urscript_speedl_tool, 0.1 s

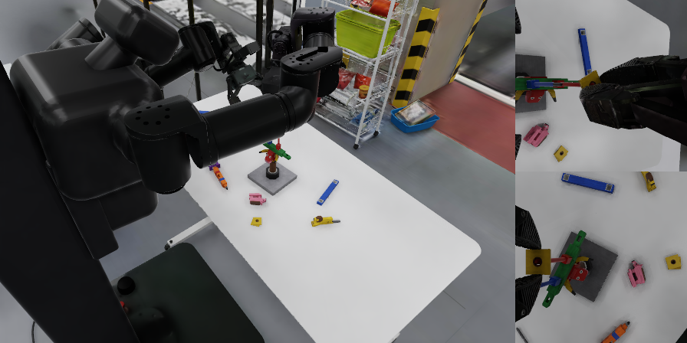R 75 665 930, 0 100 2, -95 -1 30, 27. L 24 692 984, 49 71 -51, -72 0 -69, 94. Camera 924, 1 69 73, 100 -1 0

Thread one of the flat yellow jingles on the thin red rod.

speedl(in_tool([-0.003, 0.001, 0.020, 0.00, 0.00, 0.00]), a=5) # right
rq_move(255) # right
speedl(in_tool([0.000, 0.000, 0.000, 0.00, 0.00, 0.00]), a=5) # left
rq_move(1) # left
